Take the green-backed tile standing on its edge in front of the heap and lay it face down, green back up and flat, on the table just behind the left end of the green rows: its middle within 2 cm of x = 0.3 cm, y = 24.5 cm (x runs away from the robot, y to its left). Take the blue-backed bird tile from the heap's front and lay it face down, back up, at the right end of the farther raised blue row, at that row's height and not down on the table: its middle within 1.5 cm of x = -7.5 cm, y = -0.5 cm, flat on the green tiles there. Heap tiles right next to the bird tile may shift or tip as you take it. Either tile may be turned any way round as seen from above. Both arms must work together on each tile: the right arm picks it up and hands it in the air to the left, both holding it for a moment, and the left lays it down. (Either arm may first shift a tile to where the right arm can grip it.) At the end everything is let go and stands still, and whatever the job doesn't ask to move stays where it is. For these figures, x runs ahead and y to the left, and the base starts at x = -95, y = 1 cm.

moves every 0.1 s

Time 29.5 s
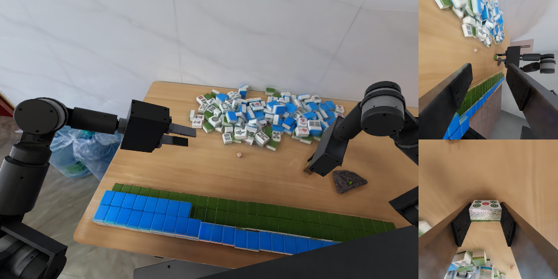C553 R586646333494600503445499417036e636601294 L490610334588545517547412493045e406608265 E488552

R500494500500500500506
R500489500
R492482501500498501500e489500510
R485475501501496502500e484499514
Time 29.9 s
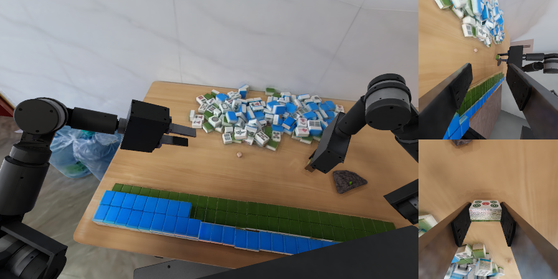C553 R584640333493600503447499415036e633600297 L490610334588545517547412493045e406608265 E488552

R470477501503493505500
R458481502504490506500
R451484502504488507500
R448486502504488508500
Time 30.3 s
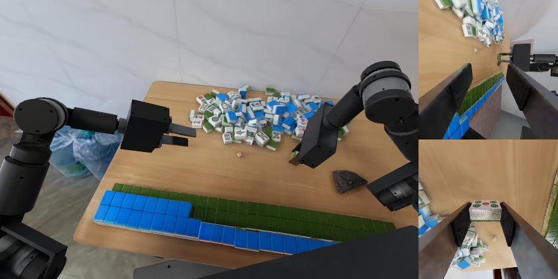C553 R566632333483598507459499409036e623600303 L490610334588545517547412493045e406608265 E488552

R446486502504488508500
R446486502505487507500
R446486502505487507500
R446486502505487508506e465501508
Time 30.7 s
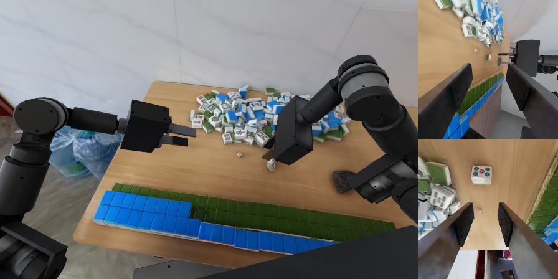C553 R543626334471595509478502403031e612599309 L490610334588545517547412493045e406608265 E488552

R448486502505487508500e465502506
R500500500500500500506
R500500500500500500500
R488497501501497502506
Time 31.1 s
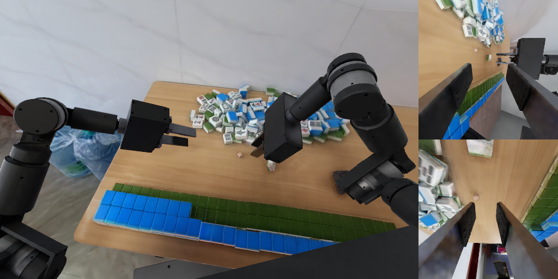C553 R536625334466594509484504401027e606600309 L490610334588545517547412493045e406608265 E488552

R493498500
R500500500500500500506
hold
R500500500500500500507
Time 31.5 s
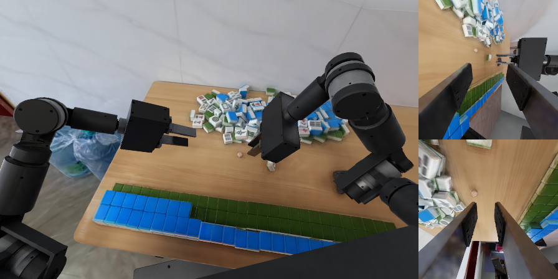C553 R534624334465593509485504401022e605599309 L490610334588545517547412493045e406608265 E488552

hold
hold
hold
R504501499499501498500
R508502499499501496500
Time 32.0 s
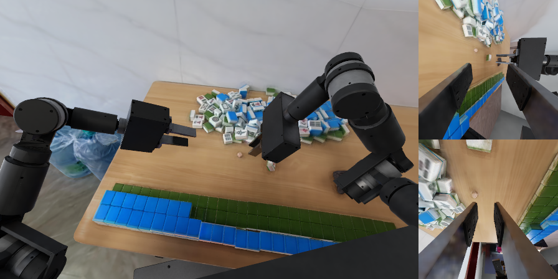C553 R535625334467594509485504401021e605599310 L490610334588545517547412493045e406608265 E488552

R516506499497503491514
R524509498495505487512
R527509498495506486516e490498503
R528510498495506486513e489499501
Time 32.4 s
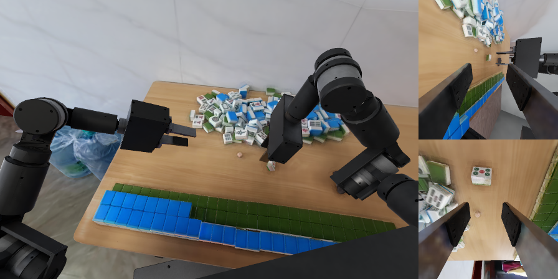C553 R546629334486599504478501403045e603597311 L490610334588545517547412493045e406608265 E488552

R523509498495505488509
R519506498496504490505
R513504499498503493500
R507502499499501496500
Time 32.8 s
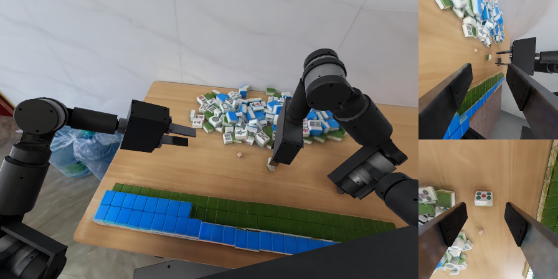C553 R553631333499600500472500404052e601596312 L490610334588545517547412493045e406608265 E488552

R503501499
hold
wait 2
R501506501
R501513502499501501500
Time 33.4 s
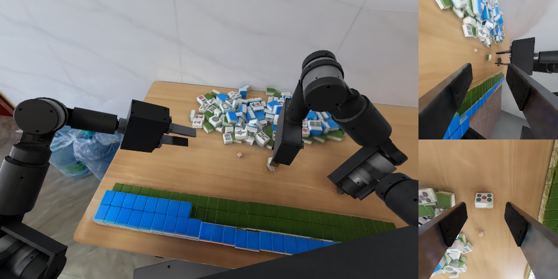C553 R554633333500600499472499404052e602597311 L490610334588545517547412493045e406608265 E488552

R502520503
R502525503
R502522501
R501517500
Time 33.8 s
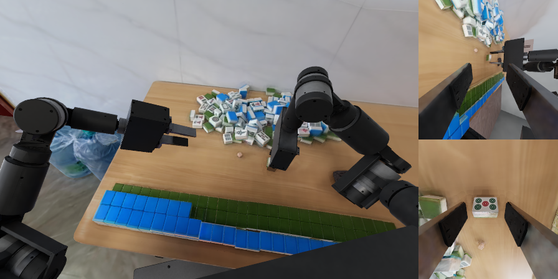C553 R554642334499600499471499404052e604601309 L490610334588545517547412493045e406608265 E488552

R500512500
R500510500
R500505500500500500495
R500501500500500500495
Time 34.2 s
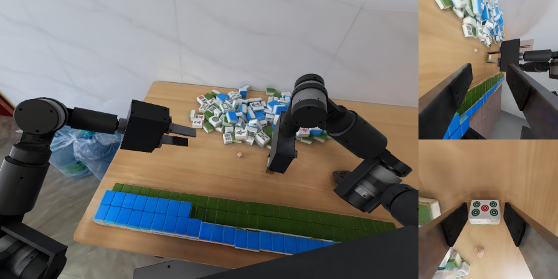C553 R554645334499600499471499404048e605602307 L490610334588545517547412493045e406608265 E488552

R500500500500500500493
R500500500500500500493
R500500500500500500493
R500500500500500500493
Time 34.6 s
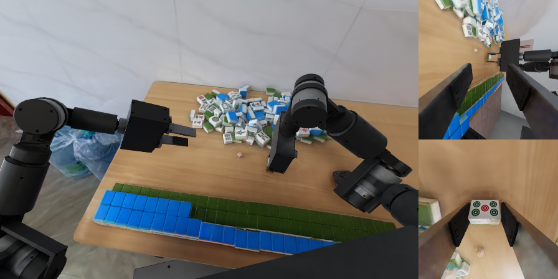C553 R554645334499600499471499404038e605602307 L490610334588545517547412493045e406608265 E488552

R500500500500500500493
R501500500500500500493
R500500500500500500493
R500500500500500500495
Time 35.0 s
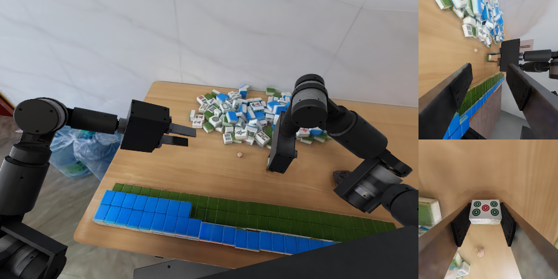C553 R554645334499600499471499404036e605602307 L490610334588545517547412493045e406608265 E488552

R500499500500500500506
R500494500
R500489500
R495480501501499503500
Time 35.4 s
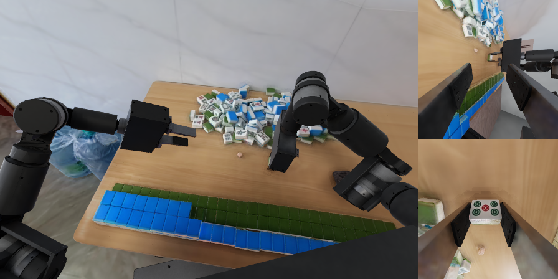C553 R554643334499600499472499404036e605601308 L490610334588545517547412493045e406608265 E488552

R490474501501498505500e491496505
R480475501502496510500e491499502
R471478501504493515500
R465482501504492518500
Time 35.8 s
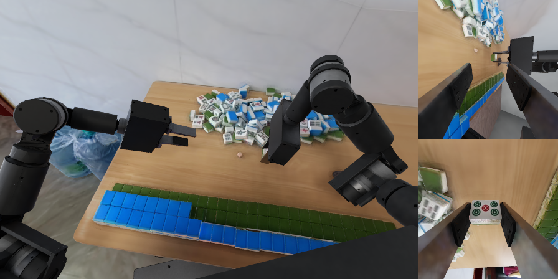C553 R547634335485599502477498403036e603601309 L490610334588545517547412493045e406608265 E488552

R461485501504492521500
R460486501505491522500
R460485501505491521500
R460485501505492521500
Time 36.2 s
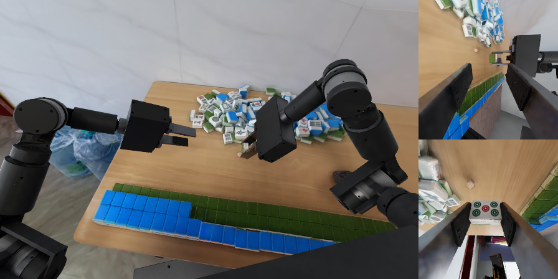C553 R527627336451587504493501400036e604606304 L490610334588545517547412493045e406608265 E488552

R460485501505491521500
R461486501504491521500
R461486500504492521500
R464486500504493520500
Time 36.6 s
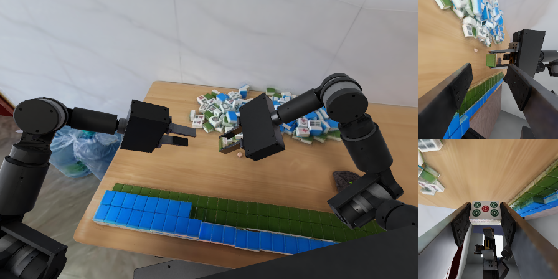C553 R510620336426567502505508400036e603612298 L490610334588545517547412493045e406608265 E488552

R468488500503493517500
R475491500502494513500
R480492500502496511500
R487494500501497507500
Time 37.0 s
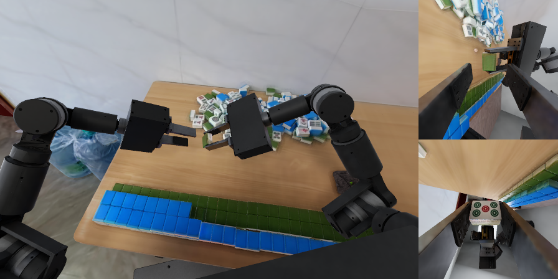C553 R500617336415552498511513401036e600616295 L490610334588545517547412493045e406608265 E488552

R493497499500498504500
R497498500
R499498500
hold
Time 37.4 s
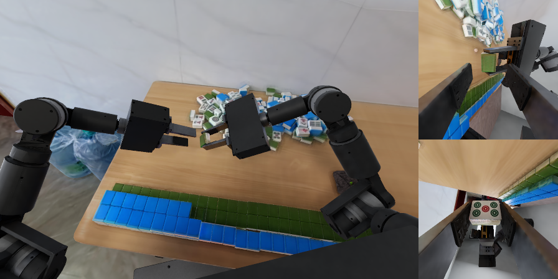C553 R499616336413550497512514402036e599616294 L490610334588545517547412493045e406608265 E488552

hold
L504502501
L507504502
L513506502e493495504
L518509503499500501500e492494506
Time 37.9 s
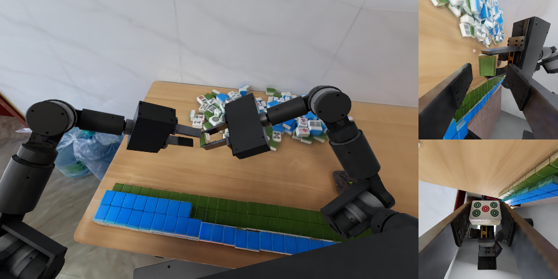C553 R499616336413550497512514402036e599616294 L494611334588544517546412492045e406608265 E488552

L516509504
L514507503
L510505502
L507503501e489494505
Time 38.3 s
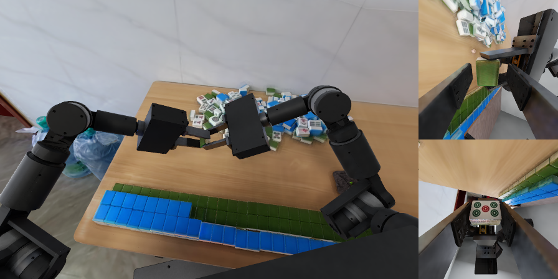C553 R499616336413550497512514402036e599616294 L499614336588545516547412493045e407606267 E488552

L503501500500500500495e487494504
L499501501500500500495
L500500500500500500493
L500500500500500500493
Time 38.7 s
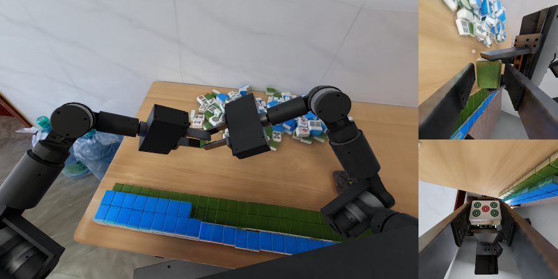C553 R499616336413550497512514402036e599616294 L500615336588546516547412493037e404605268 E488552

L500500500500500500493
L500499500500500500493
L500499500500500500493
L500500500500500500493
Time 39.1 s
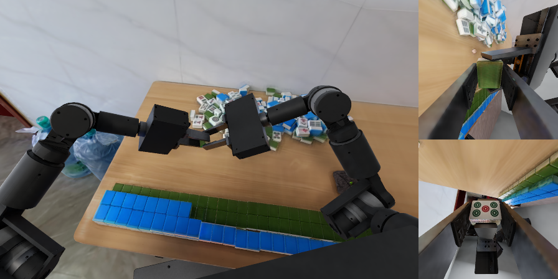C553 R499616336413550497512514402036e599616294 L500616336587546516547412493028e404605268 E488552

L500500500500500500493
L500500500500500500495
L500500500500500500495
L500499500500500500506
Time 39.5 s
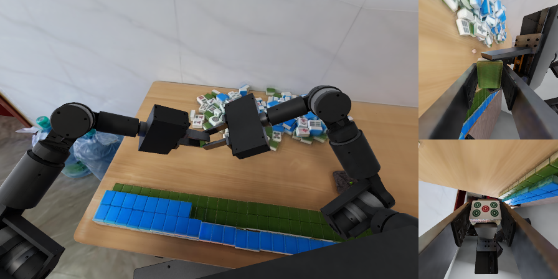C553 R499616336413550497512514402036e599616294 L500616336587546516547412493028e404605268 E488552

hold
hold
hold
R500500500500500500514
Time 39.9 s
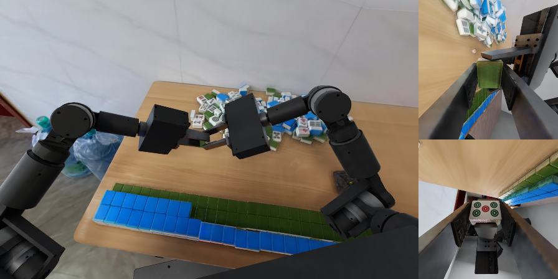C553 R499616336413550497512514402040e599616294 L500616336587546516547412493028e404605268 E488552

R500500500500500500514
R500500500500500500505
hold
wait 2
R505497501 L498498500
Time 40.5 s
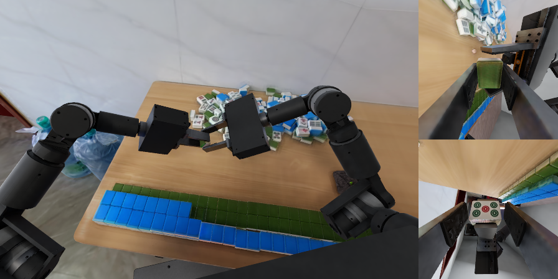C553 R499616336413549496512513402049e599616294 L500615336587546516547412493028e403605268 E488552

R510494501 L495497499
R517492501502498497500 L488495498
R522490502503497495500 L482494496500500502500e478494502
R519495505506494491500 L477497495499500505500e475489504
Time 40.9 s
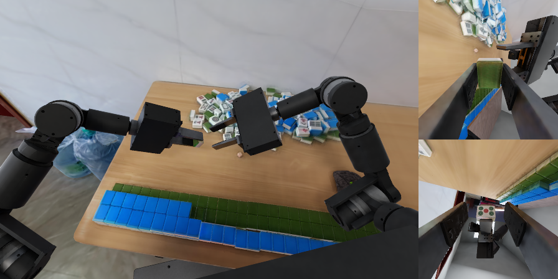C553 R505613336415553495515515402049e602614297 L496613335587547516548412494028e399604268 E488552

R516500507508491488500 L472499495500501508500
R512504507510490485500 L471504495499502511500
R509507508511488483500 L470508494499502513500
R508507508511488483500 L470512494499502515500
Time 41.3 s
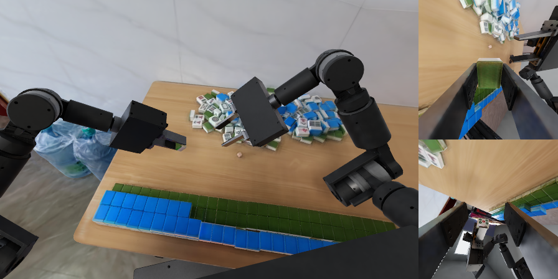C553 R511615340432573492537524410049e600602308 L482616332578562513563422494028e391598270 E488552

R508506509511488482500 L468514493498502518500
R508507509511488483500 L469514494498502518500
R508507508511488482500 L468514494499502518500
R508506508511488483500e476480509 L469514493499502517500
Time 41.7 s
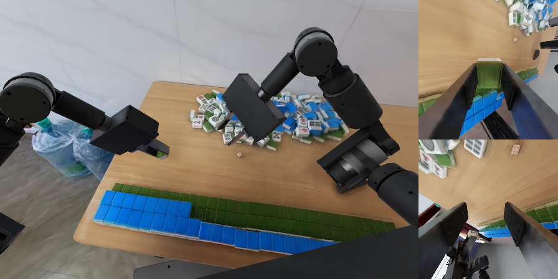C553 R515619343455589495559526424049e594590316 L469622328559580508581441493028e387590274 E488552

R509506509511487482500e474484506 L468515493498502517500
R508506509511488482500 L469514494498502517500
R507506508511488483500 L469514494498502517500
R508507508511488483500 L468514493498502518500
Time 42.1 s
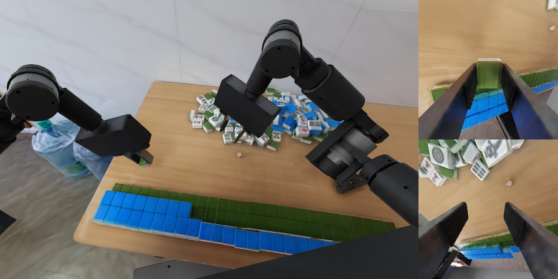C553 R518622346477597503576520439049e585584318 L457628326540592504592461492028e386584276 E488552

R508507509511488483500e477495497 L469513494499502517500e508498504
R509507509511488482500e475498495 L471513494499502516500e510503502
R508506509511488483500 L474512494498502515500
R508506509511487482500 L477510495498502513500
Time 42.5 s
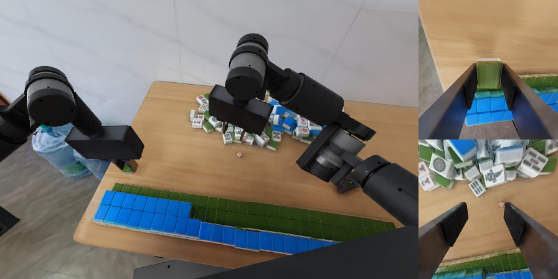C553 R522626351504598520591505459049e576582316 L443634323513599501599487490028e389584278 E488552

R508506508511488483500 L481508496499502510500
R507506507510489485500e486506492 L485506497500501508500e510511498
R507505508509490485500e486509491 L488505497500501507500e513514498
R505504506507493488500 L492504498499501505500
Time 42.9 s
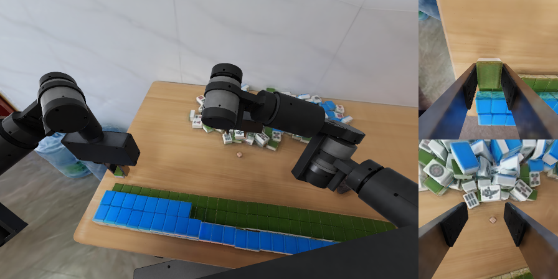C553 R525628354521591536596488474049e571582314 L436637321502600500599498488028e391586278 E488552

R504503504506494491500 L496502499
R503502503504496494500 L498501499
R502502502502497496500 L499500500e508508498
Re497507496 Le508508498
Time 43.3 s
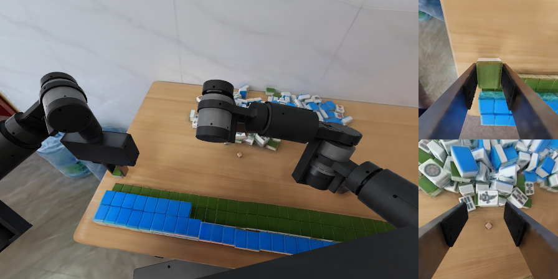C553 R527629355526587542596482479049e569583313 L435637321500600500599500488028e393587277 E488552

Re497507496
hold
hold
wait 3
R501504502499500498500 L500504500
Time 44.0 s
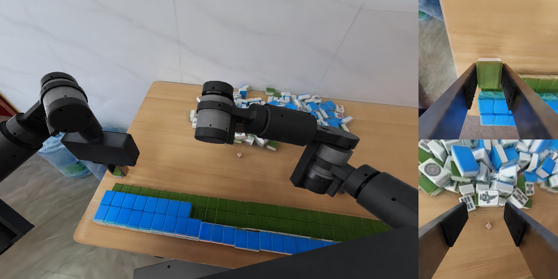C553 R527629356527587542596481479049e568585312 L436638321500600500599500488028e393588277 E488552

R503508504499500495500 L500508500
R505513506498500494500 L500515499
R507517508497500493500 L500520499
R506515507498500495500 L499518500500500501500e507515493
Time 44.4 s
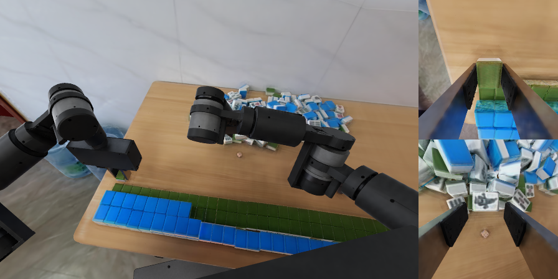C553 R530635358535585539594471479049e566585311 L436644321500600500599500488028e393591275 E488552

R504512506e499509495 L499514500e509514494
R504510505e501510496 L501509499
R504509503 L500506500
R502505501500500500495 L500502501500500500522
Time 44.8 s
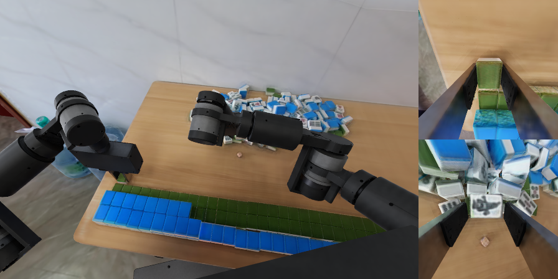C553 R531639360535585539593471480048e566587310 L435647321499600500599501488035e395595274 E488552

R500501501500500500495 L501500500500500500522
R500500500500500500493 L500500499500500500507
R500500500500500500493
R500500500500500500493
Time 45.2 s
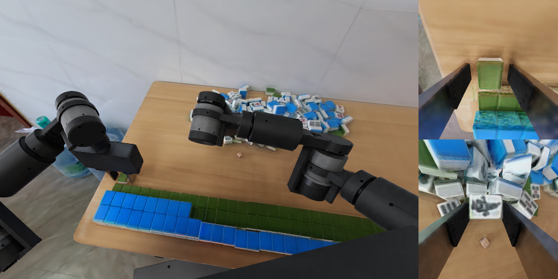C553 R531639360535585539593471480043e566587309 L435648321499600500599501488049e395595274 E488552

R500499500500500500495
R500499500500500500495
R499494499500500500506 L500495500
R498488497 L500490500
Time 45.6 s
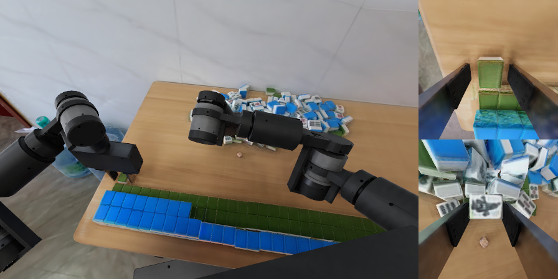C553 R531638360535585539593470479043e566586310 L435647321499600500599501487049e395594274 E488552

R494481495499503504500 L501480501500500499500
R490477494498506507500 L502472501500499498500e505491505
R487478494496509512500 L506469503501499494500e503492504
R484481493494512516500 L510470504502499491500
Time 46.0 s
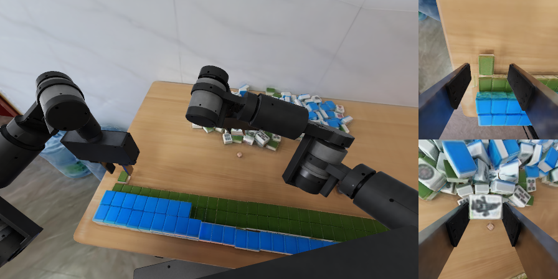C553 R527630357529590533594480473043e565582311 L437637322504600500599496488049e396591276 E488552

R483483493493515518500 L512474506502498487500
R481484493492516520500 L515478508502497483500
R482485493492516520500 L518481509502497480500
R482485493492516520500 L519483509503497478500
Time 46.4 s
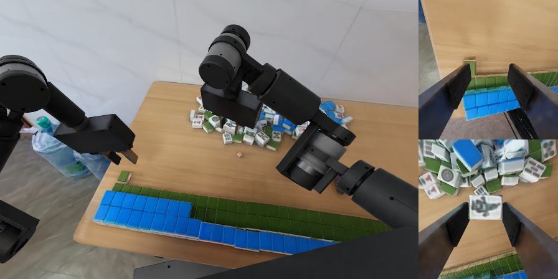C553 R519623354507598517588502452043e564581312 L443627325527596504596473492049e394592275 E488552

R481485493492516521500 L519484509503496478500
R481485493492516521500 L519485509503496478500
R482485493492516520500 L520484509503497478500
R482486493492516520500e517509504 L520484509502497478500
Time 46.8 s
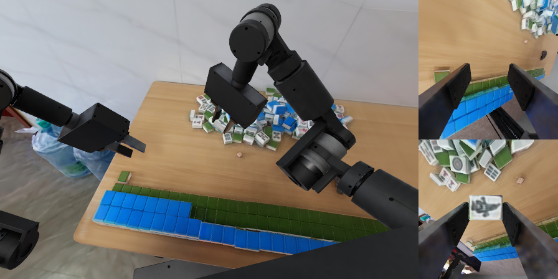C553 R510616351477597506566520428043e567584312 L453619330560579511580440495050e393599269 E488552

R482486493493516520500e520512503 L519484509502497479500
R483485494493516521500 L519484509503496478500
R482485494492515520500 L519484509503496478500
R482486494492516520500 L519484509502497478500e504516486
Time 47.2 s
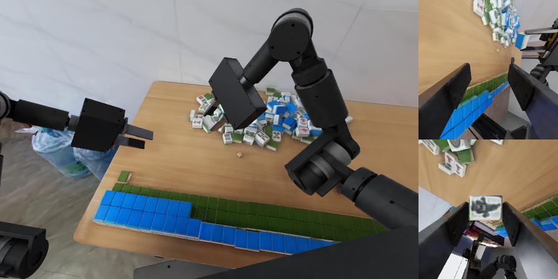C553 R502610348449586505538527412043e573592311 L461612334582554518556417495050e396607264 E488552

R482485494492516521500e514524490 L520483509503497478500e504515486
R483485494492516520500e517523490 L519483509503496479500
R484485495493516520500 L518484509502496478500
R483485494493516520500 L518484509502497478500
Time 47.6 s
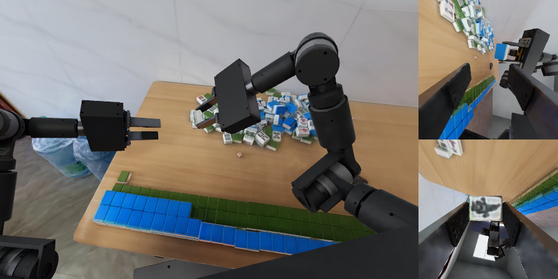C553 R495603346427568511506523403043e577603305 L469605338594525524527404493050e400613258 E488552

R483487494493515519500 L516485508502497481500
R484488495493514518500e513523481 L515486507502497483500e504508490
R488490496494511514500e518516488 L512489506501498486500e497506492
R493493497497508510500 L508493504501498490500
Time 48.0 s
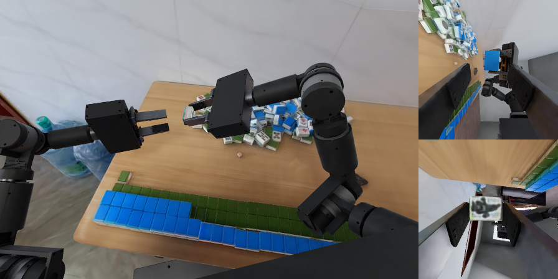C553 R489598344417552520485513402043e580611297 L474600341596503528506401492050e403616254 E488552

R495495498498506507500 L505495503501499494500
R496497499498503504500e511503499 L503496501500500496500
R498498500e513499505 L501498501e492501498
Le490500498
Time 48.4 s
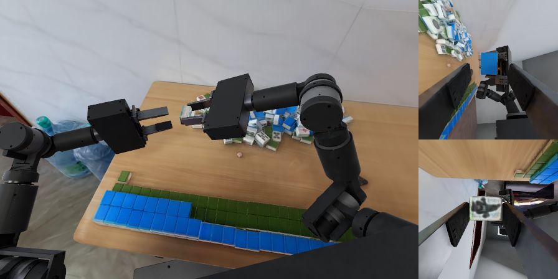C553 R487597344415547523478509403043e582614295 L476598342596496529499400491050e404617254 E488552

hold
hold
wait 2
L504499501
L508499501
